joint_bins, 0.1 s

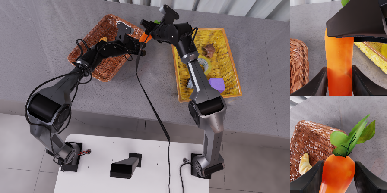R joints 24 128 -129 14 55 35, 522 -16 156, 54 45 -71, -8 -82 -57, 39. L joints -22 110 -88 -50 27 40, 475 20 138, 60 -60 -54, -57 -79 24, 28. Camera 20 -30 771, 32 2 -95, 9 -100 1

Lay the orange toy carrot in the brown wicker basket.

128 128 127 128 128 128 0 128 128 128 128 128 128 0
